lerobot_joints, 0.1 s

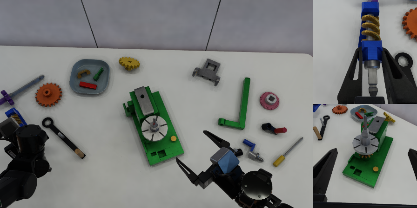R joints 50 71 -33 -27 -5 1, 235 -84 208, 69 68 -24, 71 -71 0, 96. L joints -7 84 -27 -21 41 -26, 305 412 74, 64 57 -52, 65 -76 -1, 26. Camera 71 4 894, 38 1 -93, 3 -100 0
{"right_j1.pos": 49.9, "right_j2.pos": 71.0, "right_j3.pos": -33.0, "right_j4.pos": -26.6, "right_j5.pos": -4.7, "right_j6.pos": 0.5, "right_grip.pos": 99, "left_j1.pos": -6.8, "left_j2.pos": 84.3, "left_j3.pos": -26.5, "left_j4.pos": -21.5, "left_j5.pos": 41.1, "left_j6.pos": -25.7, "left_grip.pos": 27}

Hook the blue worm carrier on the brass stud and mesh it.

{"right_j1.pos": 49.9, "right_j2.pos": 71.0, "right_j3.pos": -33.0, "right_j4.pos": -26.6, "right_j5.pos": -4.7, "right_j6.pos": 0.5, "right_grip.pos": 100, "left_j1.pos": -12.3, "left_j2.pos": 82.5, "left_j3.pos": -30.4, "left_j4.pos": -20.8, "left_j5.pos": 40.9, "left_j6.pos": -24.5, "left_grip.pos": 0}
